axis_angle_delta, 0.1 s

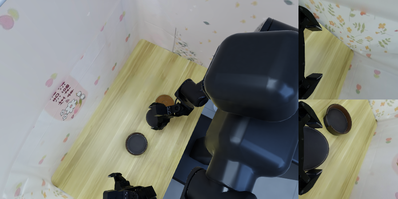R 276 50 72, 59 41 -70, 57 -82 0, 104. L 278 438 164, 67 38 -64, 49 -87 0, 107. Camera 185 221 1087, 14 -25 -96, -88 -48 0

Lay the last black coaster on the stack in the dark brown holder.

right position: -0.4 3.0 0.4; rotation: 0.11 -0.21 0.97 6.5; gripper: 9.3
left position: 0.0 0.0 0.0; rotation: 0.83 0.08 -0.55 0.1; gripper: 10.7
